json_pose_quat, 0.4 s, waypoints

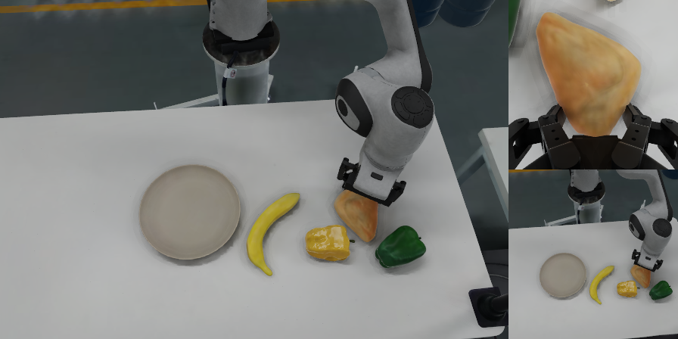R 601 173 19, 0 1 -100, -60 -80 0, 65. Camera 930 -149 859, -46 10 -88, 19 98 1
{"arm": {"position": [0.601, 0.173, 0.019], "rotation": [0.002, -0.948, 0.318, 0.003], "gripper": 0.065}}

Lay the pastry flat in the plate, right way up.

{"arm": {"position": [0.597, 0.173, 0.018], "rotation": [0.002, -0.948, 0.318, 0.002], "gripper": 0.025}}
